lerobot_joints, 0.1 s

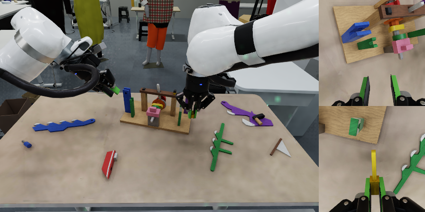R joints 61 -9 -28 -127 -4 119 37, 416 -132 147, 1 0 -100, 2 -100 0, 14. L joints -1 -9 -14 -131 -49 129 36, 505 165 181, 12 -61 -78, -34 -77 54, 36. Camera -75 5 557, 79 -3 -61, -2 -100 2
{"right_j1.pos": 61.4, "right_j2.pos": -8.9, "right_j3.pos": -27.5, "right_j4.pos": -127.1, "right_j5.pos": -3.9, "right_j6.pos": 119.0, "right_j7.pos": 37.5, "right_grip.pos": 16, "left_j1.pos": -0.9, "left_j2.pos": -8.6, "left_j3.pos": -13.7, "left_j4.pos": -130.5, "left_j5.pos": -48.8, "left_j6.pos": 128.9, "left_j7.pos": 36.1, "left_grip.pos": 41}

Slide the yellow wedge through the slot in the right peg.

{"right_j1.pos": 61.3, "right_j2.pos": -6.6, "right_j3.pos": -29.0, "right_j4.pos": -123.9, "right_j5.pos": -3.2, "right_j6.pos": 117.7, "right_j7.pos": 26.0, "right_grip.pos": 0, "left_j1.pos": -0.9, "left_j2.pos": -8.6, "left_j3.pos": -13.7, "left_j4.pos": -130.5, "left_j5.pos": -48.8, "left_j6.pos": 128.9, "left_j7.pos": 36.1, "left_grip.pos": 40}
